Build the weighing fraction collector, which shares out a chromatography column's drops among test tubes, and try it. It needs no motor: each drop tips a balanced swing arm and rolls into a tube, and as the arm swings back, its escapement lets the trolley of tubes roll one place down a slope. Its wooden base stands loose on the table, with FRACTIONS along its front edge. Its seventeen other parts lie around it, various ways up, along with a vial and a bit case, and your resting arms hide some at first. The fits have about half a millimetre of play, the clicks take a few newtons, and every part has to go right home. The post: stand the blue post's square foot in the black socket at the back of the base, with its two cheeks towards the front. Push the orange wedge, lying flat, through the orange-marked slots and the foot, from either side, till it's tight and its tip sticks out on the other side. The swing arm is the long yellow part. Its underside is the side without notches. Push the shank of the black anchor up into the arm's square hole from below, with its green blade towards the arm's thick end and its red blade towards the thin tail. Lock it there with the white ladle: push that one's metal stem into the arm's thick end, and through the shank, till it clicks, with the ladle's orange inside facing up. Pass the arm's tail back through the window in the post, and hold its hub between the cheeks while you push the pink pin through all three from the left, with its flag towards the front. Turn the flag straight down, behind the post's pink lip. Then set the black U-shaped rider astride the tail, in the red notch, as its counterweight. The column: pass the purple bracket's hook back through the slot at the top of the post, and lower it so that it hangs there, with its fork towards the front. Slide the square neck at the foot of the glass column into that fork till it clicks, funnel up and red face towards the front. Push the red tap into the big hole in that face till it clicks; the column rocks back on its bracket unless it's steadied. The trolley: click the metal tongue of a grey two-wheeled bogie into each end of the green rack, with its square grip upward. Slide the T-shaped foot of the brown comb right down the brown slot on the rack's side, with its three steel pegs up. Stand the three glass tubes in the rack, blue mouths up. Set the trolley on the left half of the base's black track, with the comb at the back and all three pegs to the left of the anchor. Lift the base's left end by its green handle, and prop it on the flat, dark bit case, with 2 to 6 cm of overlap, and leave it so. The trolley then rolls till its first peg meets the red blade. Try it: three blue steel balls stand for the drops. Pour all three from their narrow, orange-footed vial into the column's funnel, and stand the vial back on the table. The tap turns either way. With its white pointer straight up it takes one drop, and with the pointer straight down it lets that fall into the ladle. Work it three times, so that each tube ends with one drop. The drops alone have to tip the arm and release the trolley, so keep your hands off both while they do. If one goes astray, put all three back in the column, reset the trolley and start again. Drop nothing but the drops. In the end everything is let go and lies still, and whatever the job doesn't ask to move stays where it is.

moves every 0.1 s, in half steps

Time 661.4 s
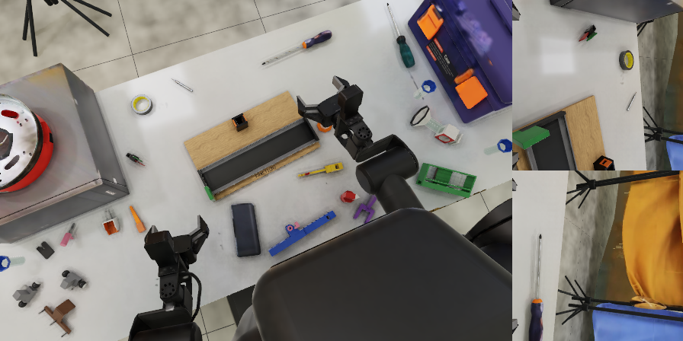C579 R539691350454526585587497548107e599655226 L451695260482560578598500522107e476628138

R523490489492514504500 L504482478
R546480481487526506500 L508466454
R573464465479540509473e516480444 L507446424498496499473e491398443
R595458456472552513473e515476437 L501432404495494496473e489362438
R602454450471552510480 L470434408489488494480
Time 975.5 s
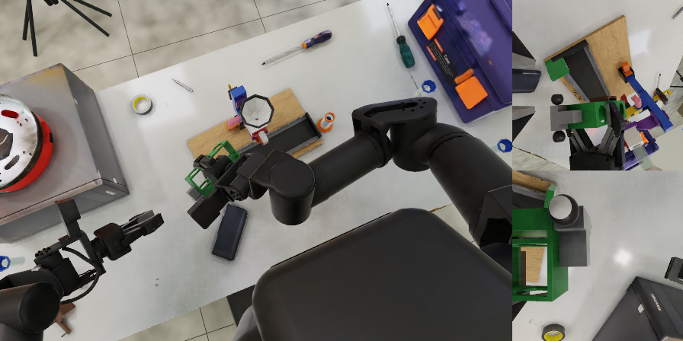C579 R469691286446583518441448562068e576638293 L442683259570551550567428479039e419618160

L396522434494514534500
L396524434494514534500
L397526432496514535500
L399524433496514535500
L399526433494514534500
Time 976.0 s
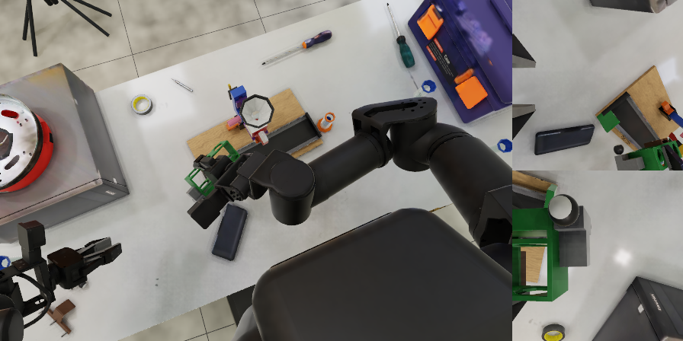C579 R470691286446583518441448562068e576638293 L415690242556573539583452471036e417607156

L398526435494514534500
L398526435494516534500
L399526433496516535500
L399526433496514535500
L399528433494514534500
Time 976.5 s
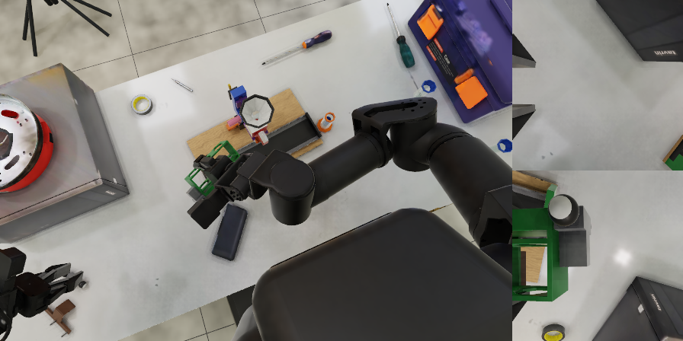C579 R470691286446583518441448562068e576638293 L385697224531591528589483458036e417603154

L405526439495514532500
L416524445495512530500
L439518456496508522500
L458512470497506514500
L480506486497504508500
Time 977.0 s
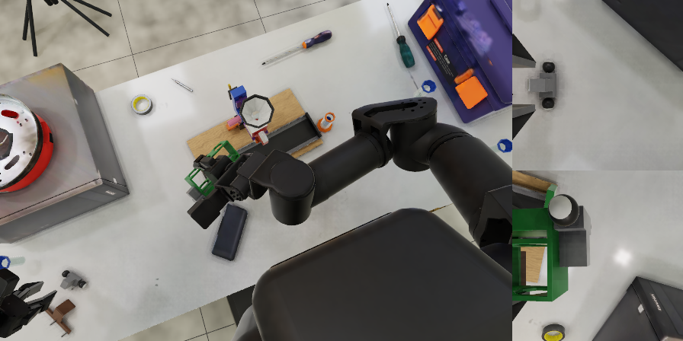C579 R470691286446583518441448562068e576638293 L369701214514596524587499450036e417602154

L496504494
L500502500
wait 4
L501514503
L504530506
L508542512
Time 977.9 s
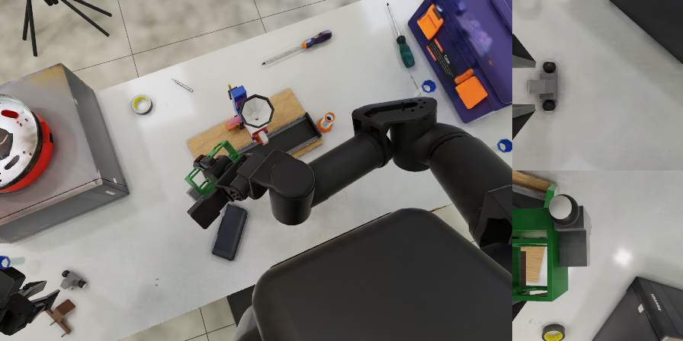C579 R470691286446583518441448562068e576638293 L368706214513597523587500450036e415603156

L508550514
L508548512
L507542509
L507534509
L504522508
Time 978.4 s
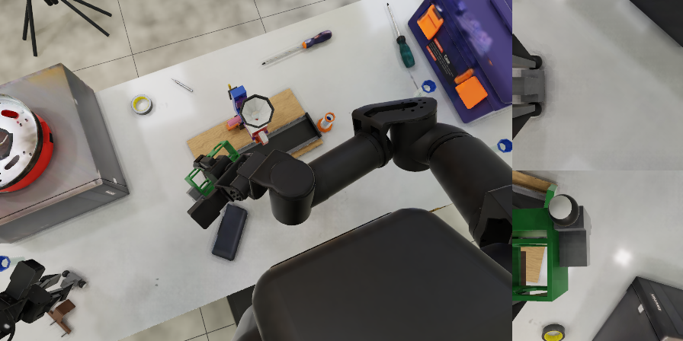C579 R470691286446583518441448562068e576638293 L370716216513597522587500450036e412606163

L504518506
L502516507
L502514507
L502510507
L502510505
